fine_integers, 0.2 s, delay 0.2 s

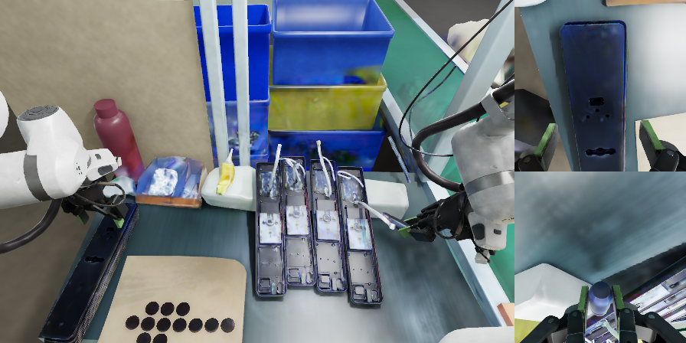R 427 -373 78, 31 44 -84, -77 64 5, 26. L 447 401 72, 0 -1 -100, -13 -99 1, 86. Camera -51 4 757, 71 0 -71, 0 -100 0
42693,-37295,7768,-11015,23843,3890,2621,44740,40096,7234,31231,-2022,-19,8560

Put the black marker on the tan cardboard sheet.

40825,-36296,18470,-13491,23406,4159,8,42379,40420,13538,31332,-1787,-310,8560
